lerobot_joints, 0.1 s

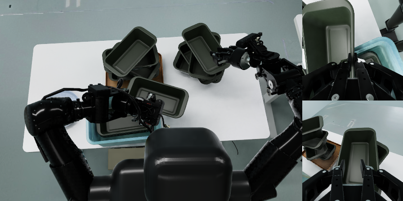R joints 112 -44 -52 72 -55 10 25, 530 -248 293, 61 46 -64, 49 -86 -14, 37. L joints -120 25 26 -108 108 -26 -23, 305 23 240, 18 -36 -92, -88 35 -31, 8. Camera 6 41 1227, 33 -1 -94, -5 -100 -1
{"right_j1.pos": 112.4, "right_j2.pos": -44.5, "right_j3.pos": -52.3, "right_j4.pos": 72.2, "right_j5.pos": -55.3, "right_j6.pos": 9.9, "right_j7.pos": 25.3, "right_grip.pos": 42, "left_j1.pos": -120.1, "left_j2.pos": 25.4, "left_j3.pos": 26.0, "left_j4.pos": -108.1, "left_j5.pos": 107.5, "left_j6.pos": -26.2, "left_j7.pos": -22.5, "left_grip.pos": 9}

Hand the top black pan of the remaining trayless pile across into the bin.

{"right_j1.pos": 97.4, "right_j2.pos": -44.4, "right_j3.pos": -48.1, "right_j4.pos": 59.4, "right_j5.pos": -48.6, "right_j6.pos": 1.1, "right_j7.pos": 32.3, "right_grip.pos": 43, "left_j1.pos": -124.7, "left_j2.pos": 37.4, "left_j3.pos": 28.8, "left_j4.pos": -114.3, "left_j5.pos": 99.0, "left_j6.pos": -34.9, "left_j7.pos": -26.0, "left_grip.pos": 0}
